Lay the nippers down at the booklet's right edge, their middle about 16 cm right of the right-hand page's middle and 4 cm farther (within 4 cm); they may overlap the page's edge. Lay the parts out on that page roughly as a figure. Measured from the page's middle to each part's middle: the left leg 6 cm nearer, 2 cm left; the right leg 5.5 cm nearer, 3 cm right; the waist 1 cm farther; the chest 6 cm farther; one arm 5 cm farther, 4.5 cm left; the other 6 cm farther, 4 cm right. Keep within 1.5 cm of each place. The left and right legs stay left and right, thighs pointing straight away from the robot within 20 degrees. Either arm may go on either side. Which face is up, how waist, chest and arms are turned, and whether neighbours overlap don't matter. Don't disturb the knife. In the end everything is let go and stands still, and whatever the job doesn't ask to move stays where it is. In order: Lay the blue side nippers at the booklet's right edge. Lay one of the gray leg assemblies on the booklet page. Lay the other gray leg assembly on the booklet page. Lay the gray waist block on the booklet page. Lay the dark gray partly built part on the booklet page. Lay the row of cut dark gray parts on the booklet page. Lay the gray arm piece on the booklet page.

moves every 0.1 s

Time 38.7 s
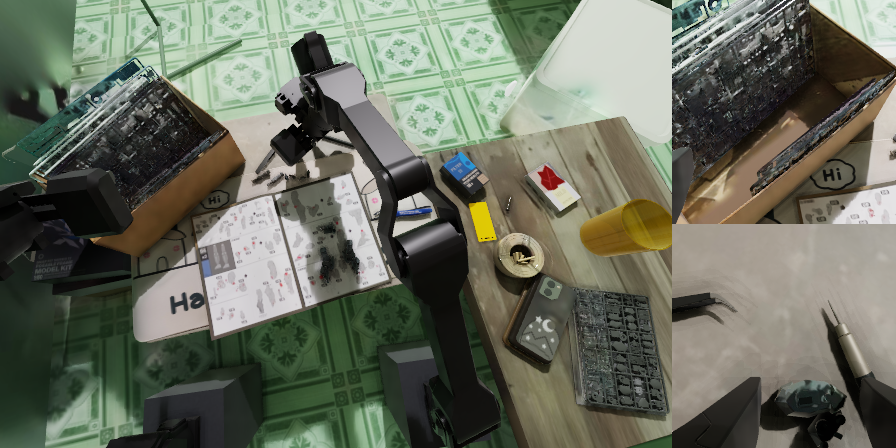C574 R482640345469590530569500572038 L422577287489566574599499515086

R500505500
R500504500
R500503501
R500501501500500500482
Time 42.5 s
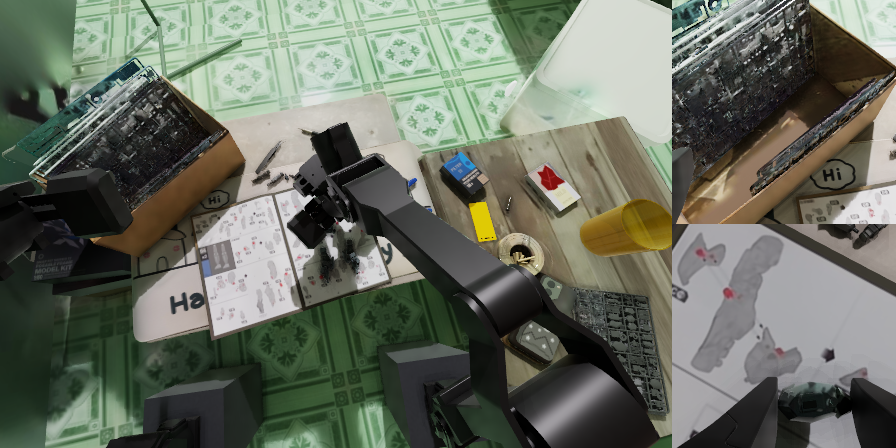C574 R493638304469590530569500573025 L422577287489566574599499515086

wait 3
R500505501
R500511501501499500500
R500509500
R500505499
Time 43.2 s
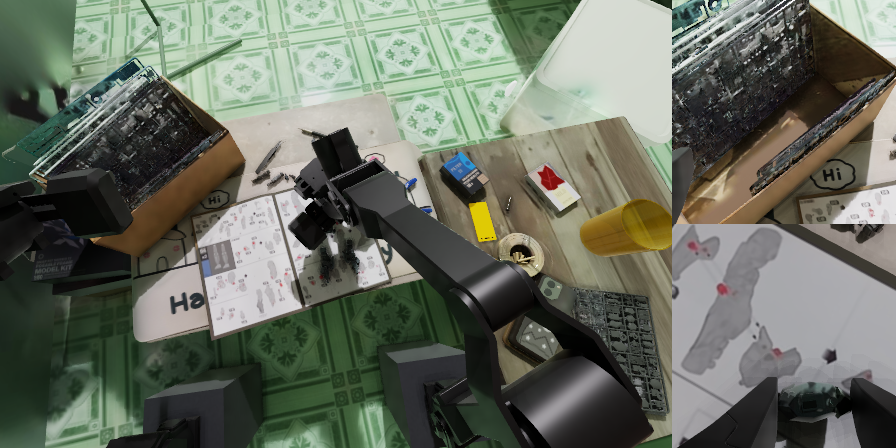C574 R493640304468590531569499573025 L422577287489566574599499515086

R500503500
R500503500500500500514
R500502500500500500509
hold
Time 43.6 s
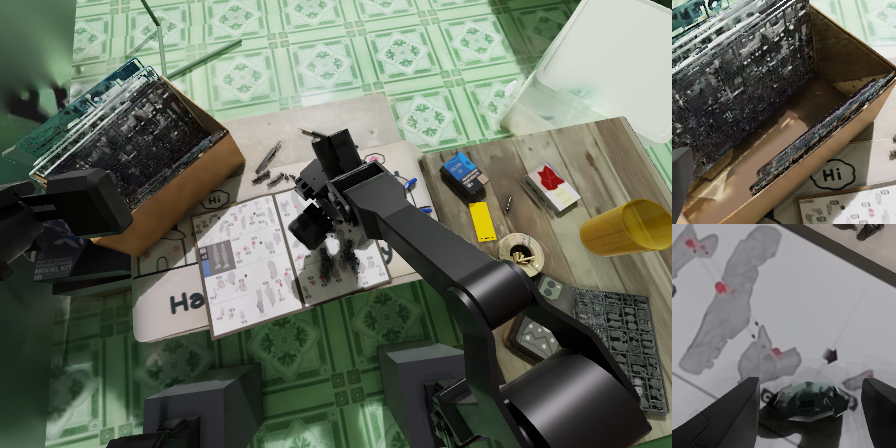C574 R493641304468590531569499573034 L422577287489566574599499515086

R500500500500500500495
hold
hold
hold
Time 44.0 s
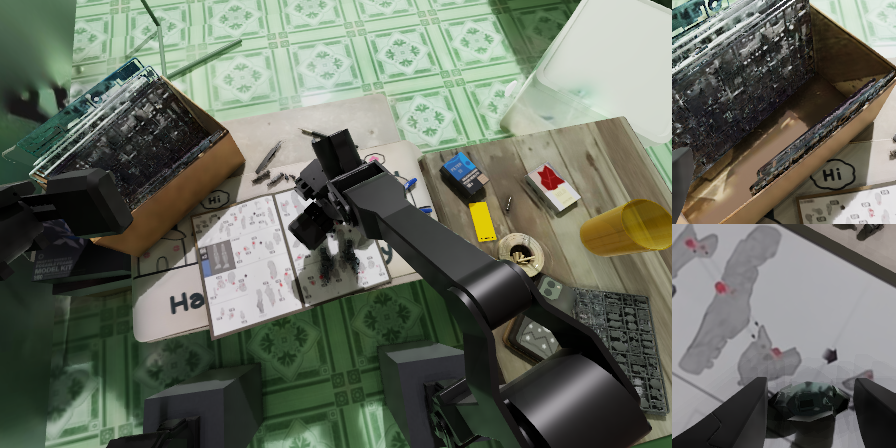C574 R493641304468590531569499573033 L422577287489566574599499515086

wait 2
R500490500
R500480499
R500473499500500500523
R500472499500500500523
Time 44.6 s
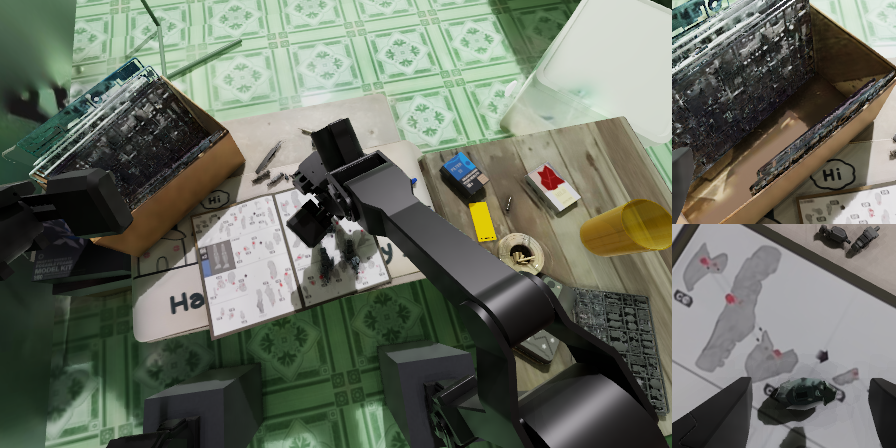C574 R493633304469590531569499573052 L422577287489566574599499515086

R500483500500500500511
R500494500
hold
hold
R496500503500501500500
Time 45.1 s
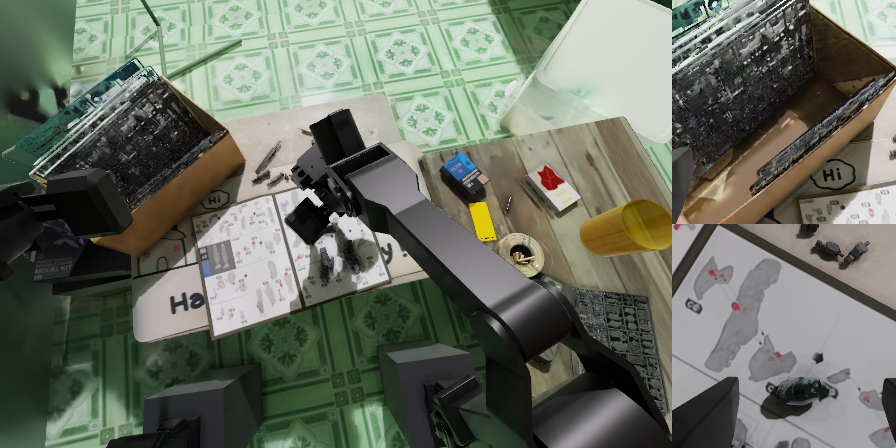C574 R493630304469590531569499573055 L422577287489566574599499515086

R486501511500503500500
R471500521501506501500
R458502526501509501500
R450504527502511502500
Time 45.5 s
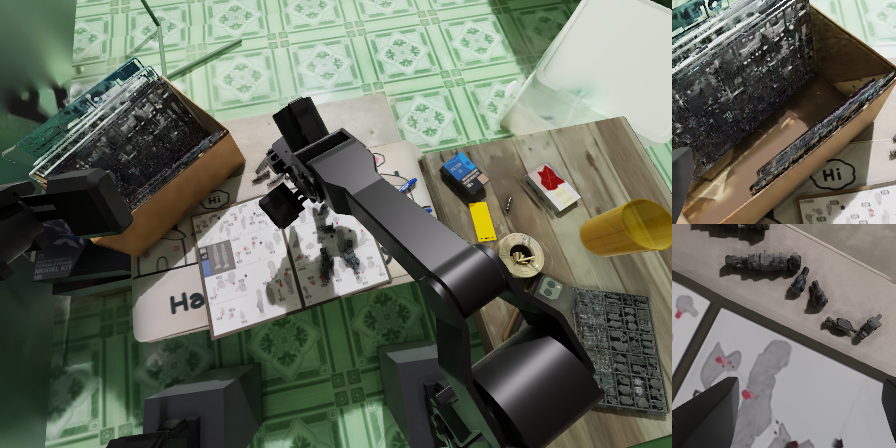C574 R480631312471589534575499566055 L422577287489566574599499515086

R447506525503511503500
R449508519502510503500
R458508513502508503500
R473505507501505502500
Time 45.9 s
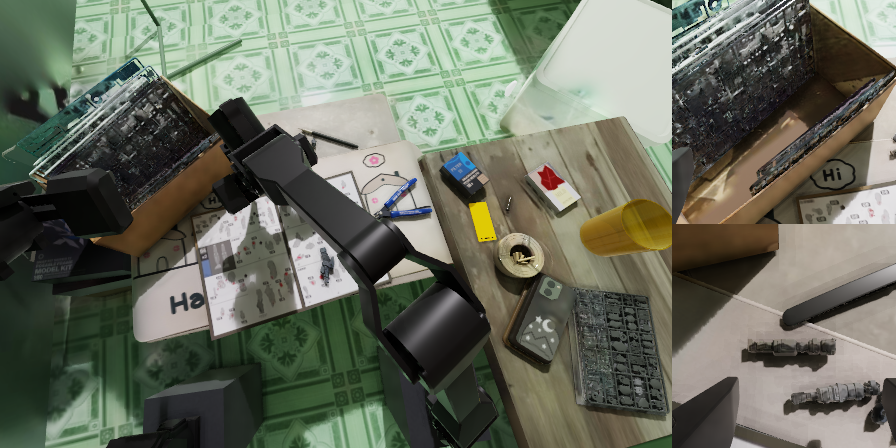C574 R462635319473587541583499556055 L422577287489566574599499515086

R490502503
R499500502
hold
hold
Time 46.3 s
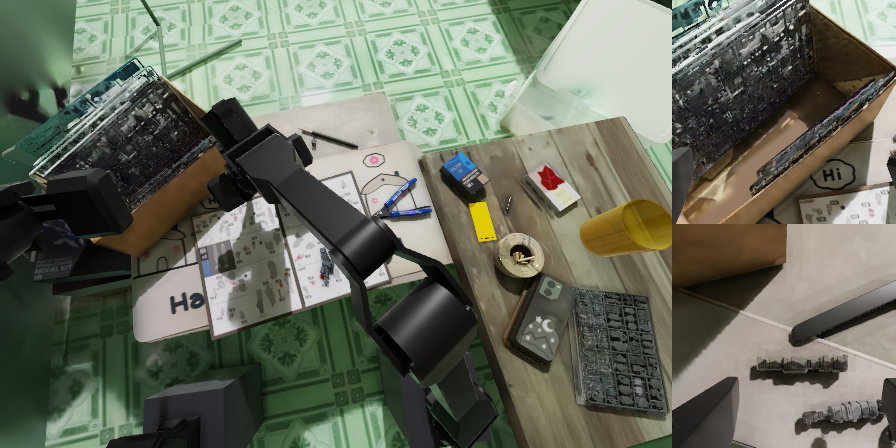C574 R461636320473587541583500555055 L422577287489566574599499515086

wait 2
R497504503
R493508506501501500500
R494508507
R496510506
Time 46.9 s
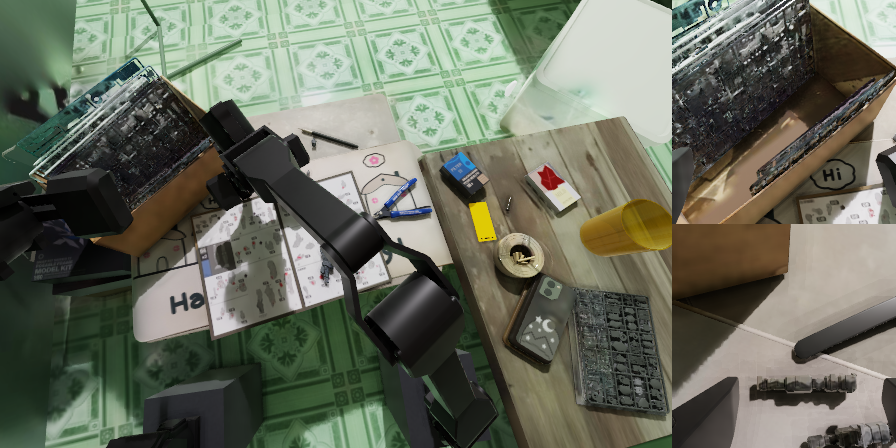C574 R459638322474587542584499555055 L422577287489566574599499515086

R497511505
R498511503
R499508501
R499506501
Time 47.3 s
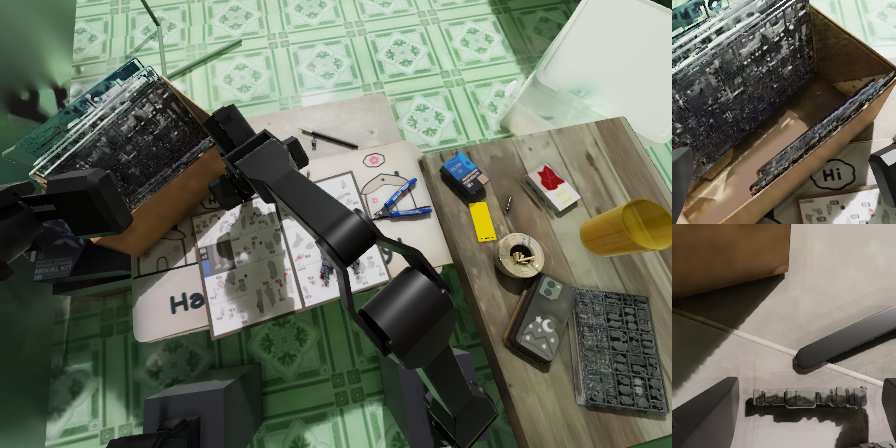C574 R458642323474587542584499555055 L422577287489566574599499515086

R500504500
R500504500
R500501500500500500482
R500500500500500500482
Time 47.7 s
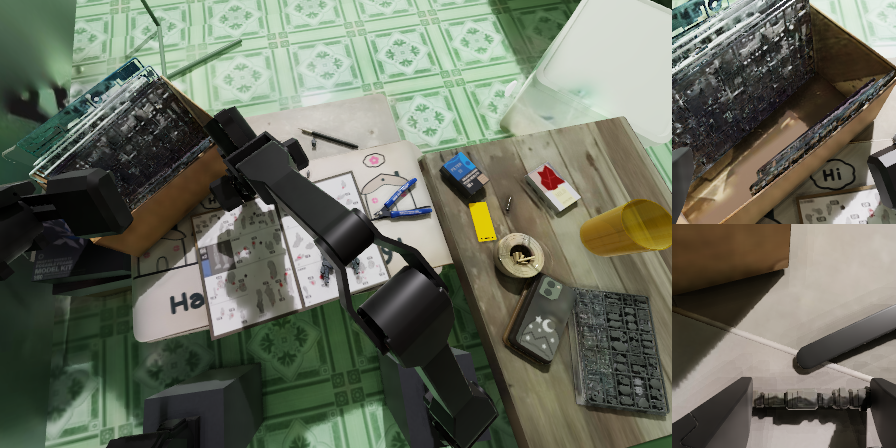C574 R458643323474587542584499555043 L422577287489566574599499515086

R500500500500500500494
hold
hold
hold
R500494500500500500506
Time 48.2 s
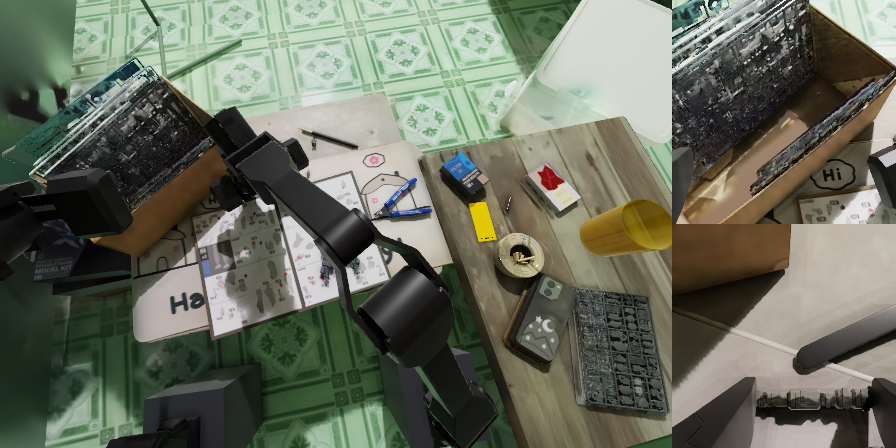C574 R458643323474587542584499555042 L422577287489566574599499515086

R500488500
R503478495
R505470491
R504480494
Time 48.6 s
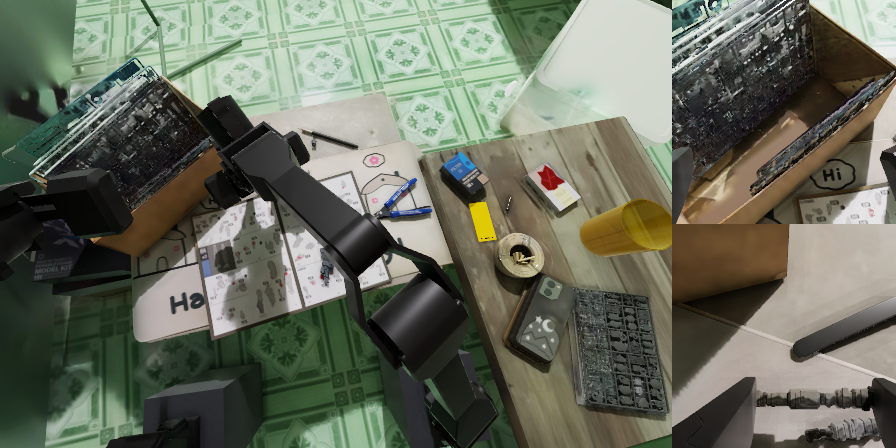C574 R459635321474587542584499555042 L422577287489566574599499515086

R501493498
hold
hold
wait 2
R502501500500499500500
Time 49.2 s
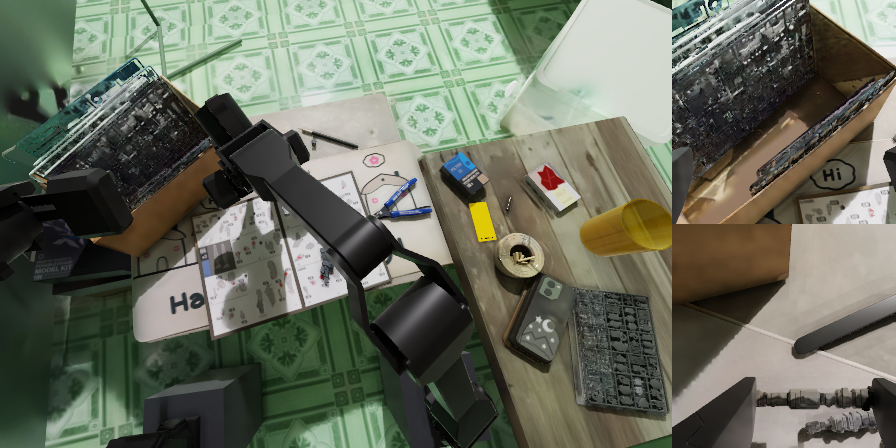C574 R459634320474587542584499555042 L422577287489566574599499515086

R507503496499495499500
R512504492498489497500
R518506487498484496500
R521507483498481496500
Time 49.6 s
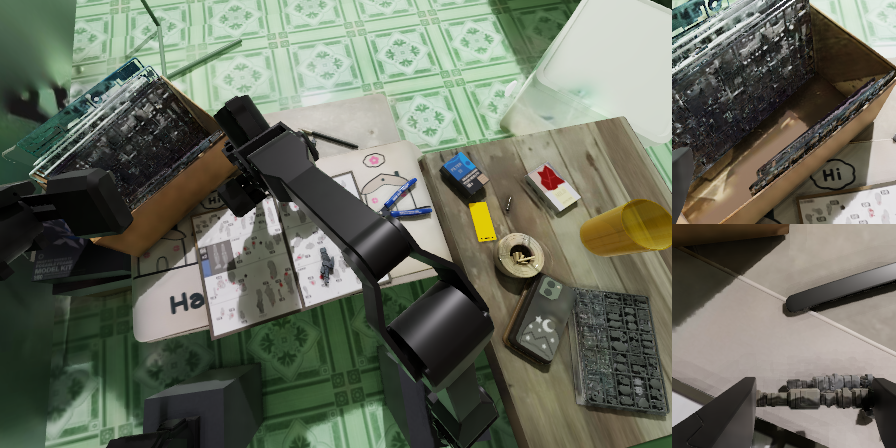C574 R465636317471589535574498567042 L422577287489566574599499515086

R524509479498479496500
R525508477498478497500
R525507475498477498500
R523507475499477499500
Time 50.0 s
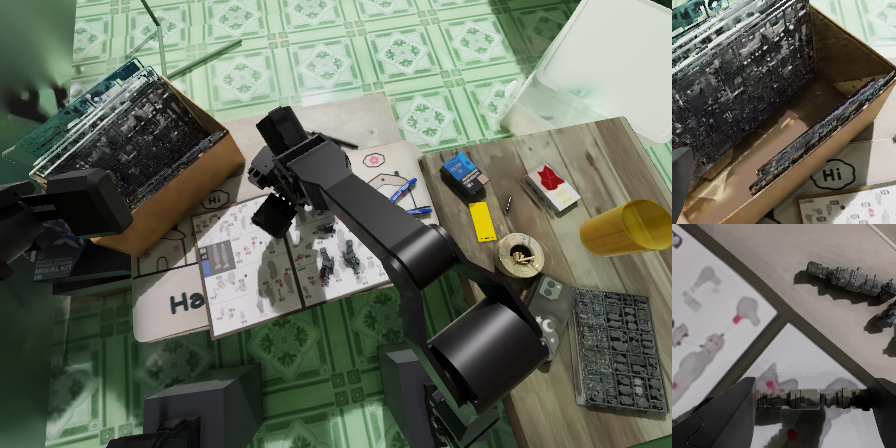C574 R475639308465591522551498586042 L422577287489566574599499515086

R521506476500480500500
R517505479500483501500
R513503483500487501500
R507501490500492501500
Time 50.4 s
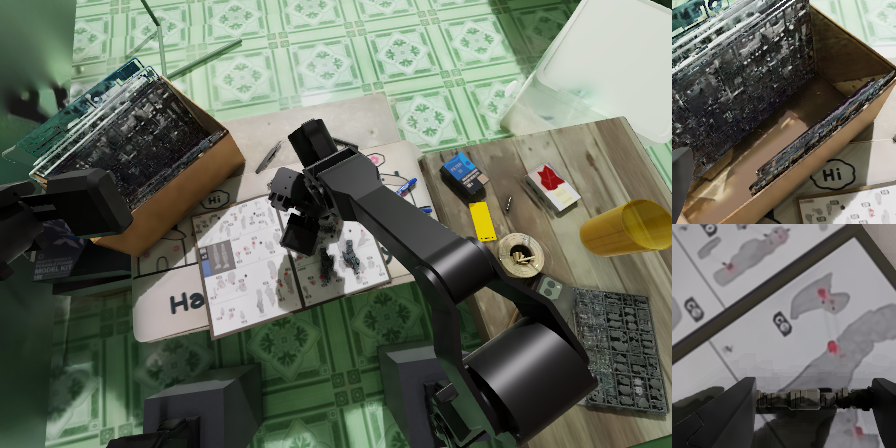C574 R482640300459590514531499595042 L422577287489566574599499515086

R503501496500497501500
hold
hold
hold
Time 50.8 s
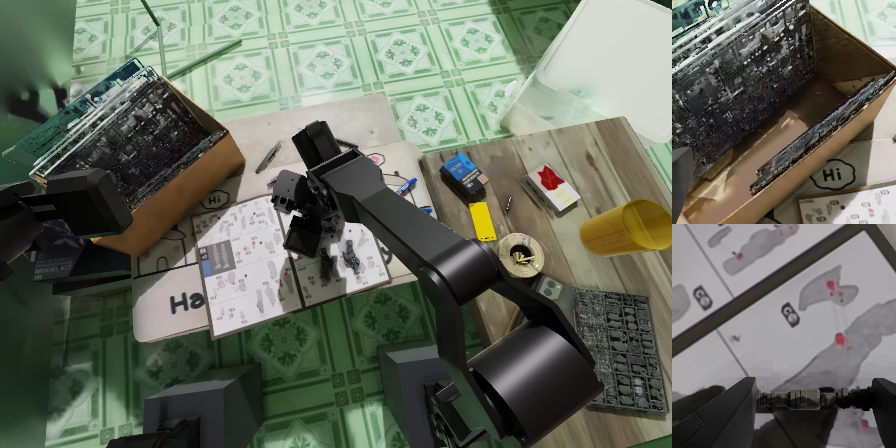C574 R482640300459590513530500595042 L422577287489566574599499515086

hold
R500504500
R500509500
R500508500
R499506499
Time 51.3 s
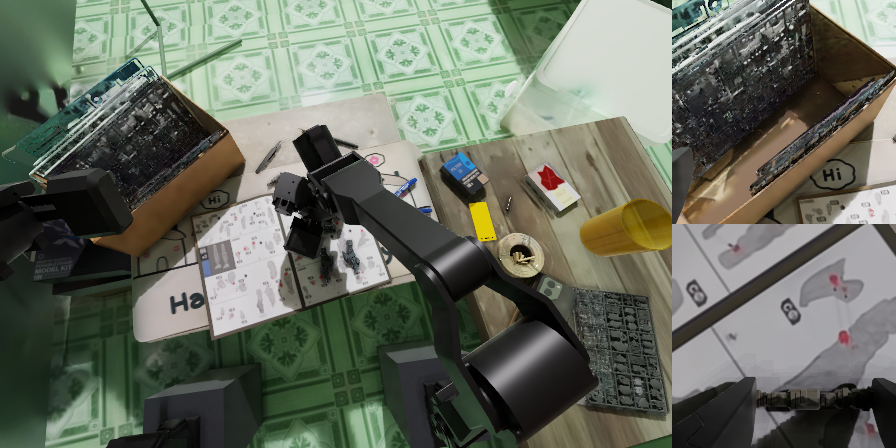C574 R482643300458590514530499595042 L422577287489566574599499515086

R500503499500500500514
R500501500500500500509
hold
R500501500500500500495
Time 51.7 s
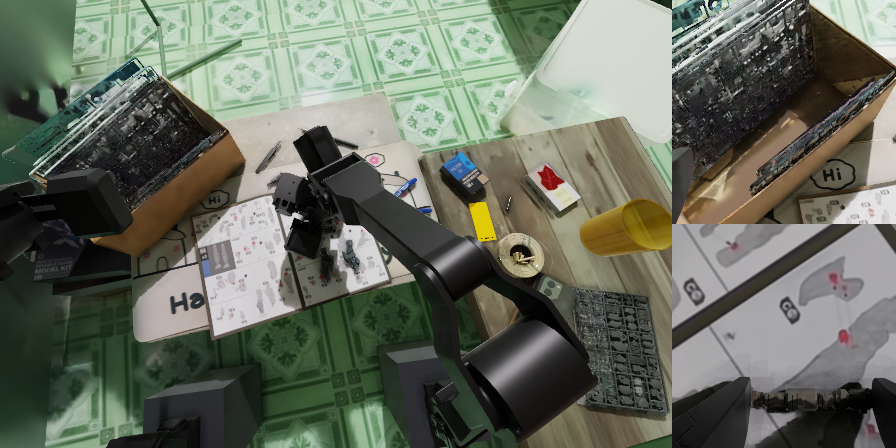C574 R482643300458590514530499595049 L422577287489566574599499515086

hold
hold
hold
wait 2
R500490499
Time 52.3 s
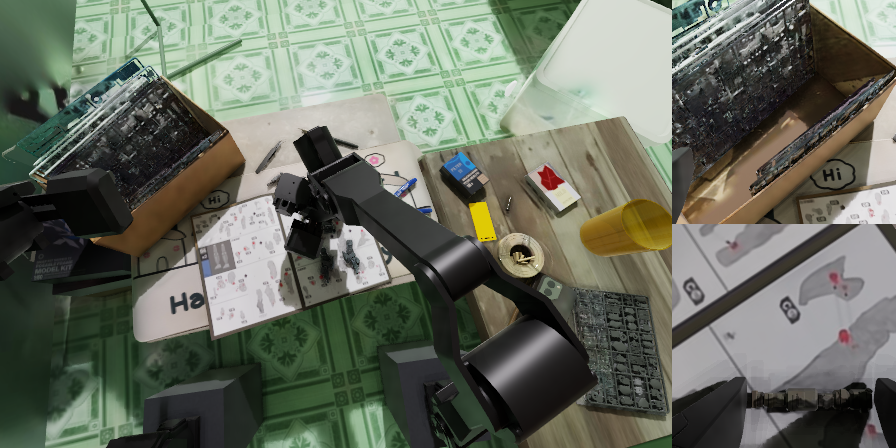C574 R482643300458590514530499595049 L422577287489566574599499515086

R500480499
R500473500500500500473
R500472499500500500473
R500483499500500500486
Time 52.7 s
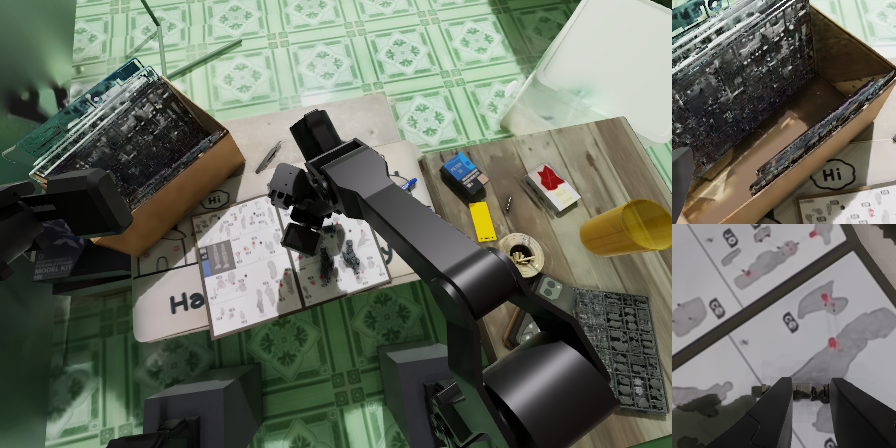C574 R482633299458590513530499595019 L422577287489566574599499515086

R500494500500500500508
hold
hold
hold
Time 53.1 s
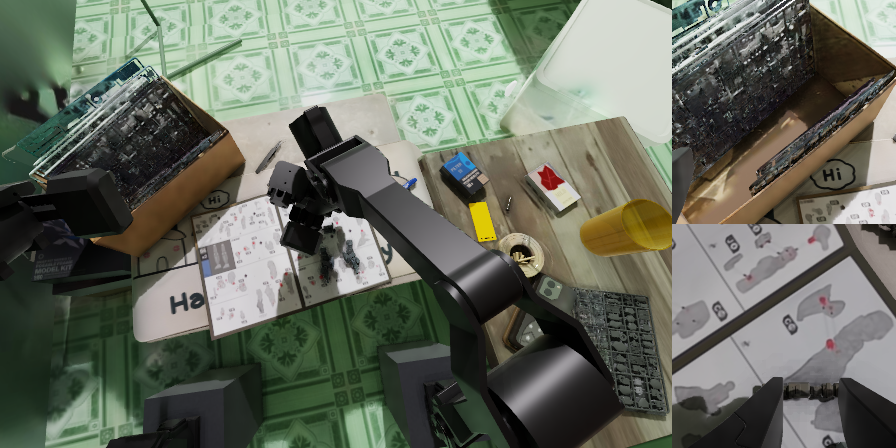C574 R482633299458590513530499595021 L422577287489566574599499515086

hold
R499500502501498499500
R496500506503495497500
R492500512506490493500
R490500517508485490500
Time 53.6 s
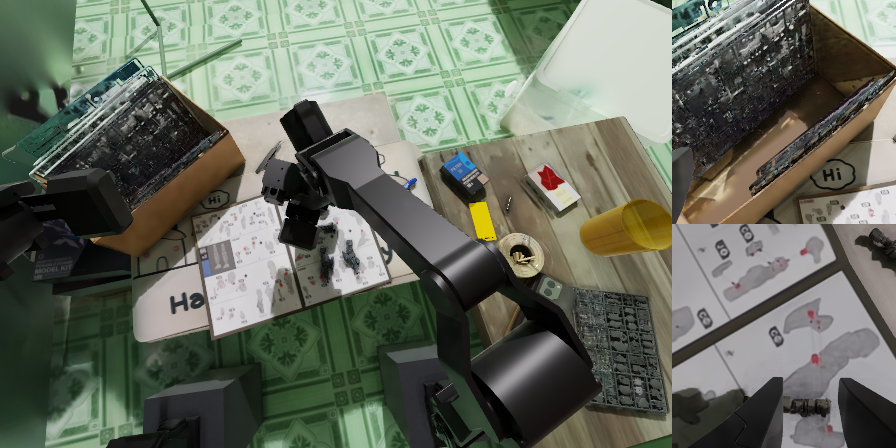C574 R480633303462592514520493598021 L422577287489566574599499515086

R488500521509481488500
R486501523509478486500
R485503522509476485500
R485503520509475485500
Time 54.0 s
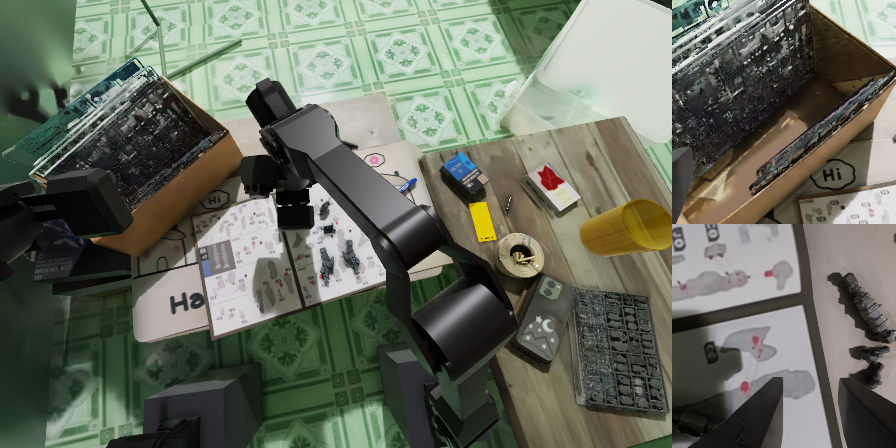C574 R475634311475596515487481597021 L422577287489566574599499515086

R487504518509475485500
R489504515507477486500
R491505512505481488500
R493503509504486491500
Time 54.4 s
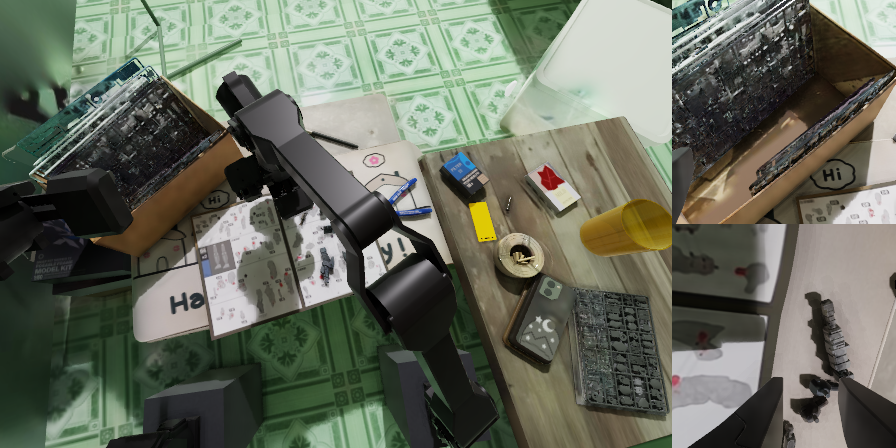C574 R470636317487598517455479587021 L422577287489566574599499515086

R496502505503492495500
R499501502501496498500
hold
hold
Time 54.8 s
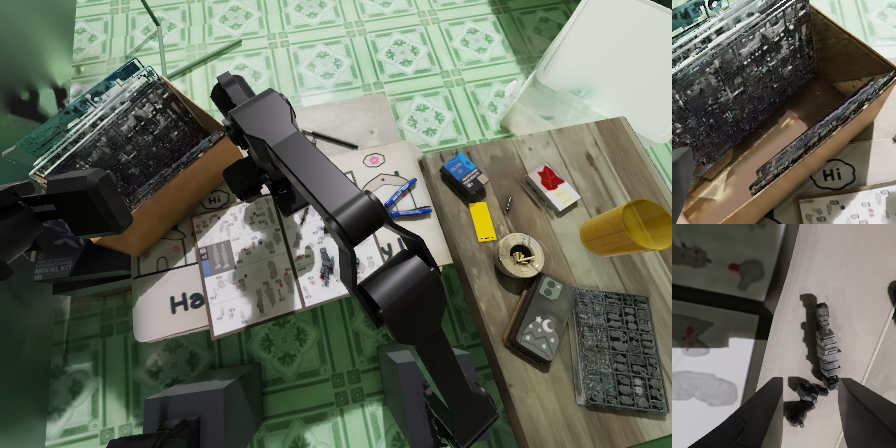C574 R470637318489598518450479584021 L422577287489566574599499515086

hold
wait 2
R497504504
R494507508500501499500
R494507508
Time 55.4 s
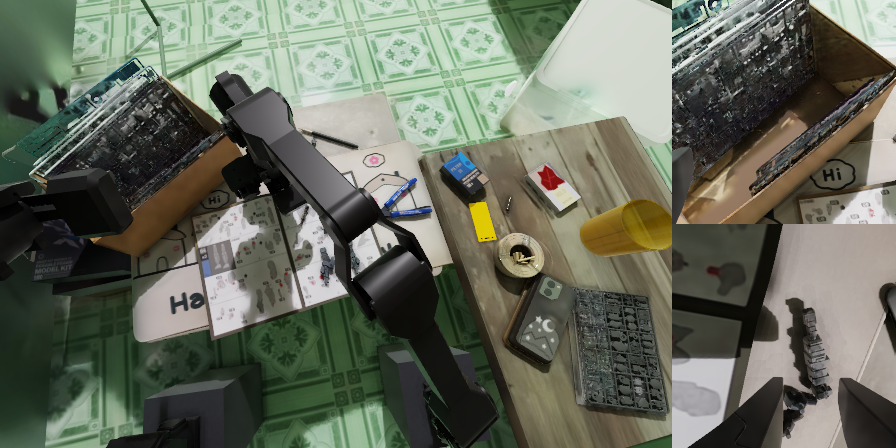C574 R468639319489598518450479584021 L422577287489566574599499515086

R496508505
R497511504
R498511504
R499507503
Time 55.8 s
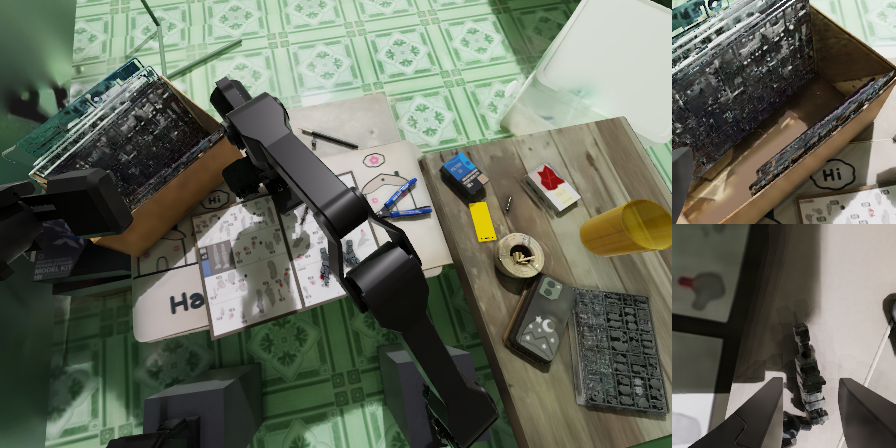C574 R467643321490598518450479584021 L422577287489566574599499515086

R500505501
R499504500
R500502500
R500501500500500500486
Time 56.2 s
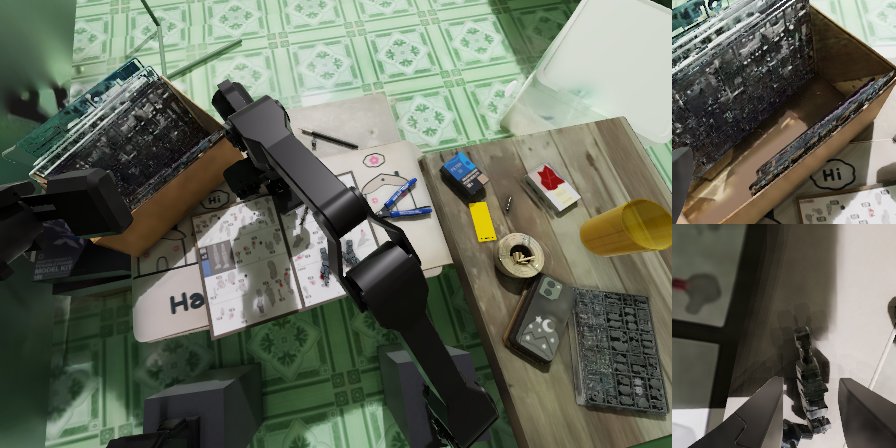C574 R467644321490598518450479584016 L422577287489566574599499515086

R500501500500500500486
hold
hold
hold
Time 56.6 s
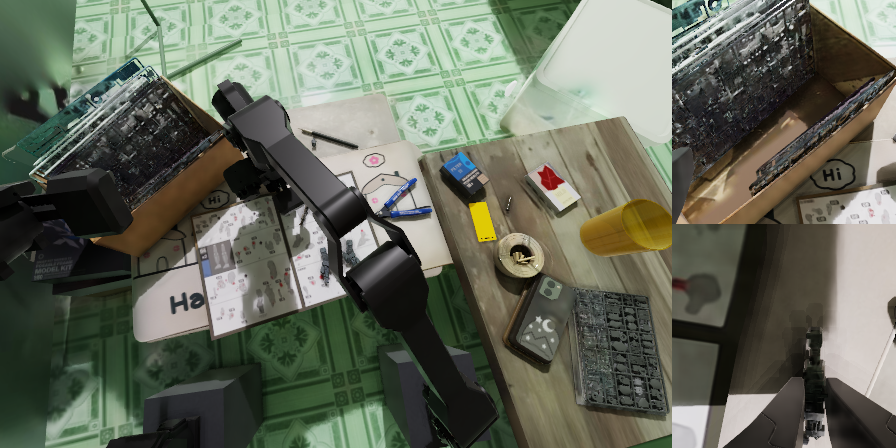C574 R467644321490598518450479584007 L422577287489566574599499515086

hold
R500494500500500500507
R500488499
R503478494
R507471488
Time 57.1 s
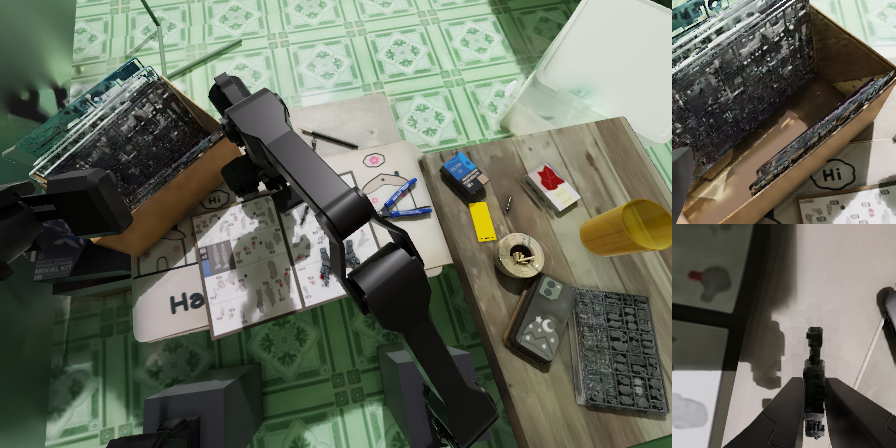C574 R468638320490598518450479584007 L422577287489566574599499515086

R505479492
R502493497
hold
hold
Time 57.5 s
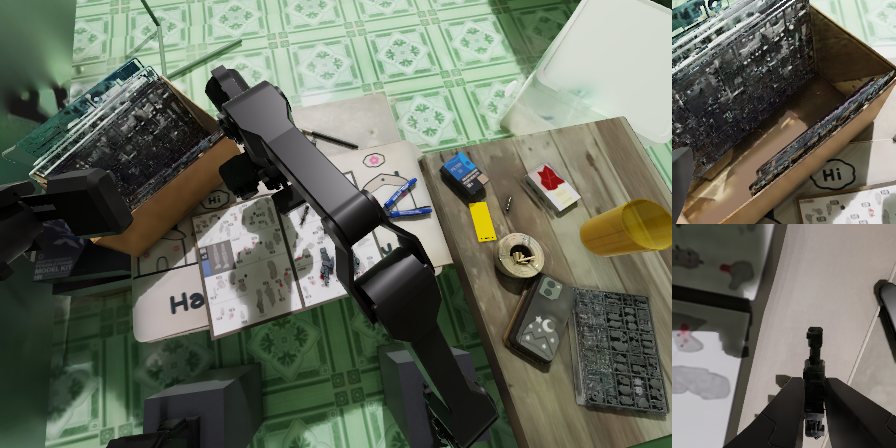C574 R469635318490598518450479584007 L422577287489566574599499515086

hold
hold
R501499500500501500500
R506499500500506500500
R512500498499512500500
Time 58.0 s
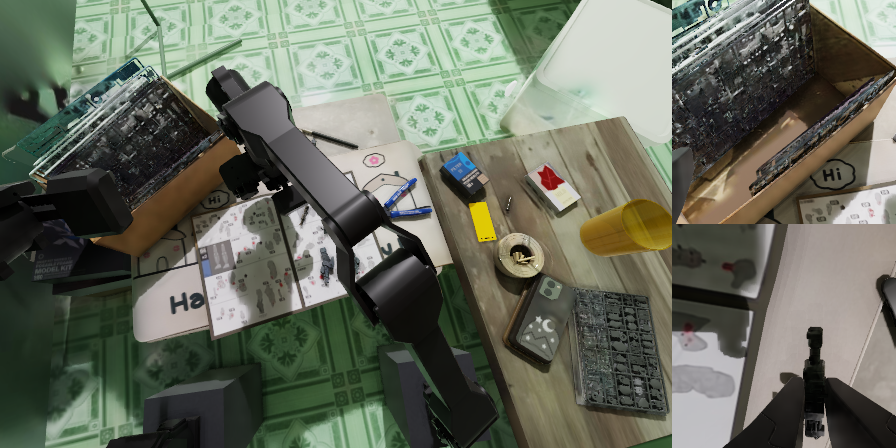C574 R470635318491598518454480586007 L422577287489566574599499515086

R518501497498518501500
R523501496498523501500
R527501494498526500500
R531502492499529500500
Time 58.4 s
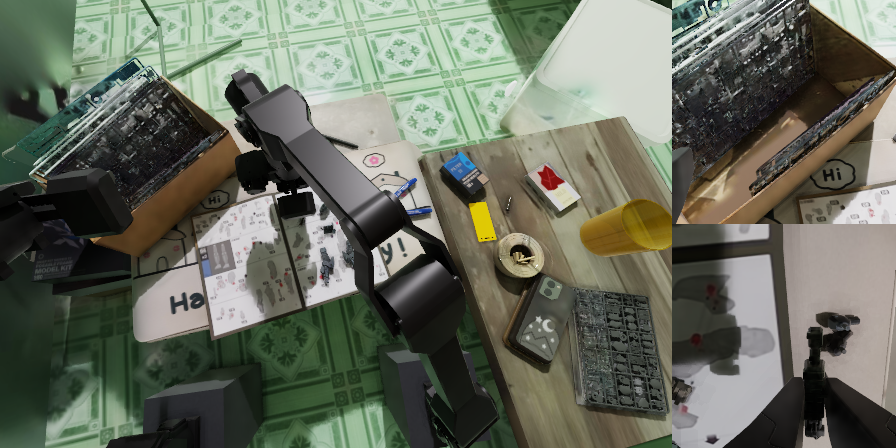C574 R480635316497598518484482597007 L422577287489566574599499515086

R533502490499531500500
R533503489499531501500
R533503488500531501500
R532504486500530500500
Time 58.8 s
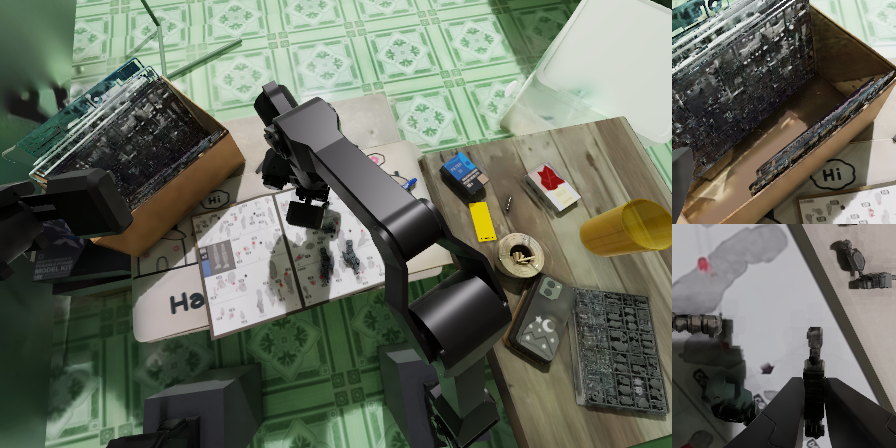C574 R493636311505598518526482595007 L422577287489566574599499515086

R529503486501528500500
R526503487501525500500
R522503489501521500500
R517502491501515500500
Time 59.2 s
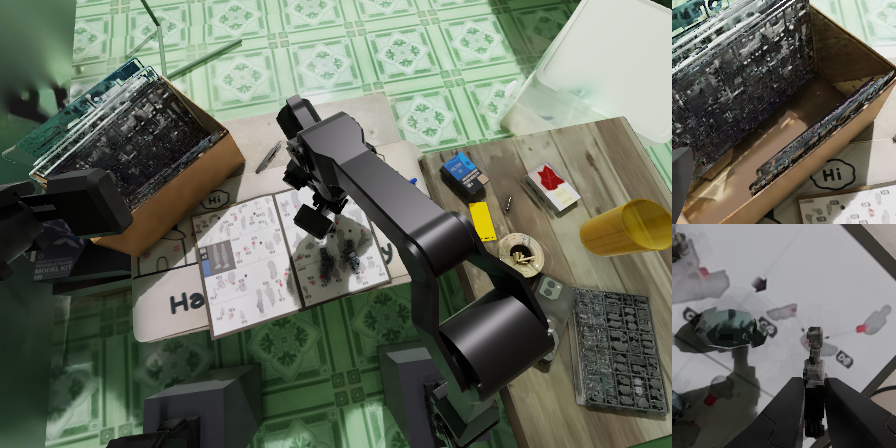C574 R502637306511598516555480581007 L422577287489566574599499515086

R510501495501509500500
R503500498500503500500
hold
hold
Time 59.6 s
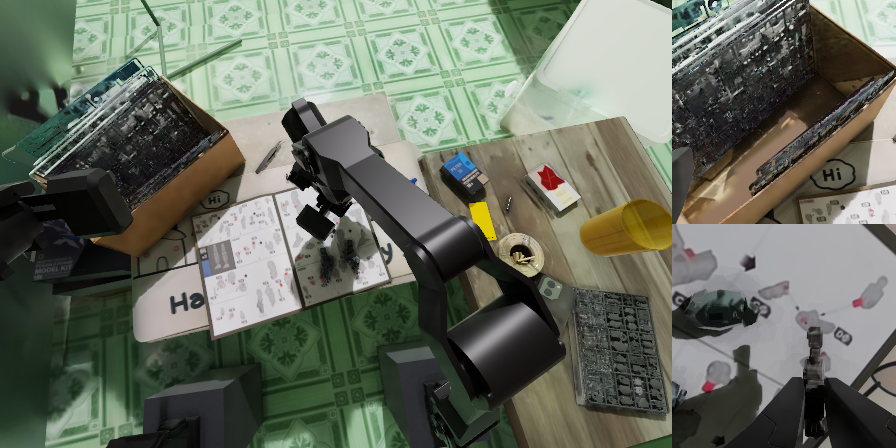C574 R504636306512598516559479578007 L422577287489566574599499515086

hold
hold
R500506500
R500512500
R500516500
